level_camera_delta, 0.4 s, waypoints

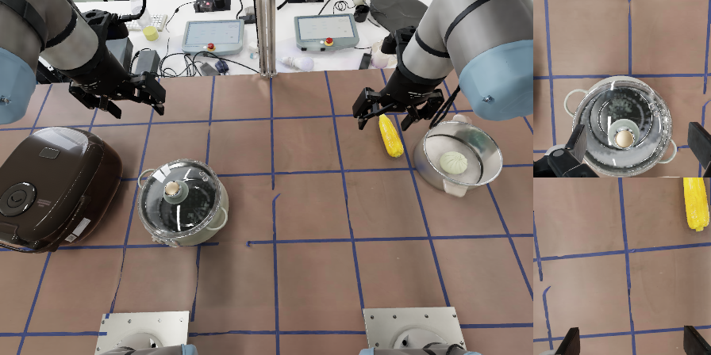R 233 461 319, -2 100 0, 100 2 -5, 88. L -278 412 333, 4 99 12, 100 -4 3, 88. Camera 803, -3 91 40, 100 4 0

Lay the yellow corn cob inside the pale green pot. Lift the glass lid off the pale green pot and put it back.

R557588592500494499500
